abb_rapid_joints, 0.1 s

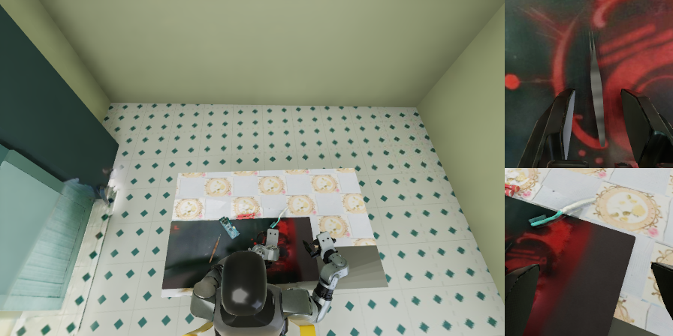R joints -6 -21 -42 -30 -14 51 81, 238 -271 147, 73 33 -59, 40 -92 -3, 82. L joints -55 -6 -61 27 -96 26 78, 225 -95 14, 33 -5 -94, -15 -99 0, 36. Camera 3 -8 1156, 50 0 -87, 0 -100 0
T_ROB_R: MoveAbsJ [-6.4,-21.2,-41.7,-30.1,-14.0,51.4,80.6], vmax, fine, tool0;
T_ROB_R: g_MoveTo 81.8;
T_ROB_L: MoveAbsJ [-54.6,-6.0,-60.6,26.7,-96.4,25.7,78.1], vmax, fine, tool0;
T_ROB_L: g_MoveTo 36.0;

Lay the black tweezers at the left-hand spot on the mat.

T_ROB_L: MoveAbsJ [-54.8,-6.1,-60.6,27.0,-96.7,25.7,78.2], vmax, fine, tool0;
